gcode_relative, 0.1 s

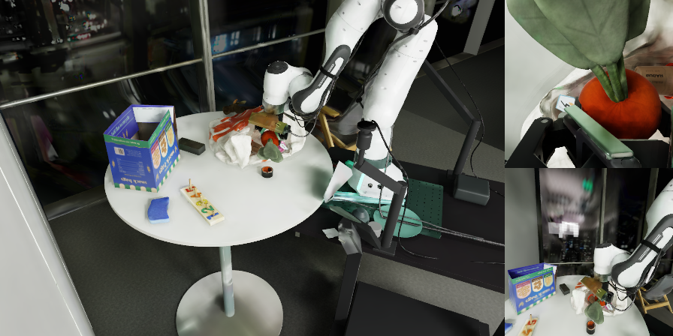R 386 50 87, 15 -21 -97, 99 3 15, 72. Camera -122 1255 873, 36 -73 -58, -90 -44 -1

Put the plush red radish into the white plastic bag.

G91 G1 X2.8 Y-2.7 Z-3.9 A0.2 B0.0 C0.1 S31.8
